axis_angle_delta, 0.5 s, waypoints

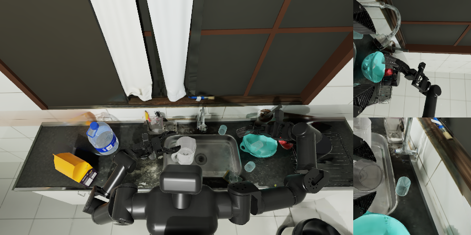R 471 -441 254, 44 53 -72, -6 -78 -62, 50. L 376 10 326, 26 -97 0, -97 -26 4, 84. Camera -113 4 1321, 54 1 -84, -1 -100 -2

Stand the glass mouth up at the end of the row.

right position: -6.0 13.2 0.7; rotation: 0.97 0.07 0.25 34.7; gripper: 0.7
left position: -1.9 -6.7 4.0; rotation: -0.85 -0.37 -0.37 17.2; gripper: 8.4
